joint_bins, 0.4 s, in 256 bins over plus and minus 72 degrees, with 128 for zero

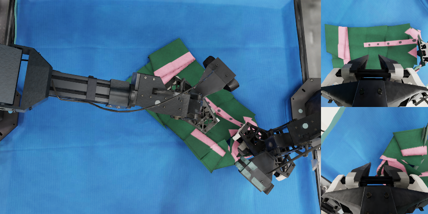R joints 24 -9 59 16 24 -37, -124 -239 36, -21 21 -95, 69 73 1, 34. L joints -3 37 -16 17 53 -53, 16 -99 61, 22 -29 -93, -75 -66 3, 34. Camera -156 13 792, 22 -3 -98, 1 -100 3

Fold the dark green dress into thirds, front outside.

128 128 128 128 128 128 128 128 134 125 129 125 127 128
